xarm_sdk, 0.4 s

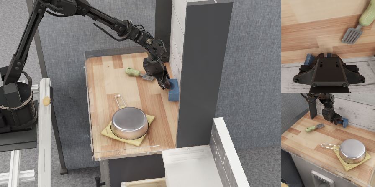R 405 68 22, 36 -6 -93, 15 99 0, 17. Camera 203 -828 837, 10 72 -68, 99 -15 0
arm.set_servo_cartesian([405.4, 68.4, 22.2, -180.0, 21.6, 171.3])
arm.set_gripper_position(277)

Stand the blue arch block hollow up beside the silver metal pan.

arm.set_servo_cartesian([405.7, 68.5, 22.2, -180.0, 21.6, 171.3])
arm.set_gripper_position(147)
